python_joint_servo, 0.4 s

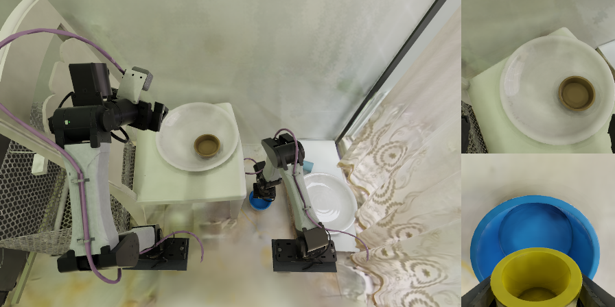R joints 19 157 58 15 3 19, 299 -157 93, 12 -1 -99, -1 -100 1, 46. L joints 7 72 103 -74 21 18, 291 224 748, 71 -27 -65, -35 -94 0, 90. Camera -132 20 1257, 49 -2 -87, 1 -100 2
right.servo_j([0.330, 2.732, 1.019, 0.255, 0.045, 0.332])
right.gripper.move(0.046)
left.servo_j([0.121, 1.261, 1.794, -1.300, 0.358, 0.316])
left.gripper.move(0.090)

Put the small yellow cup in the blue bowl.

right.servo_j([0.341, 2.805, 1.060, 0.288, 0.042, 0.342])
right.gripper.move(0.034)
